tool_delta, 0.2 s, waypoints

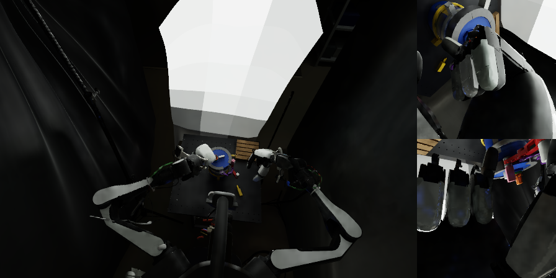R 244 1016 499, -80 49 -36, 26 -27 -93, 64, tips 35 117 71, 40 28 77, 22 74 4, 36 74 -10, 49 73 -28. L -17 982 508, -3 100 -6, 57 6 82, 27, tips 24 -97 84, 24 -43 85, 23 -73 23, 40 -70 13, 57 -68 2. Camera 1168, 2 83 56, 100 -3 0

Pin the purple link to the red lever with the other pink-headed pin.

R500500500500500500506t500499500i500501500 L547471565486537548507t500500500i500500500
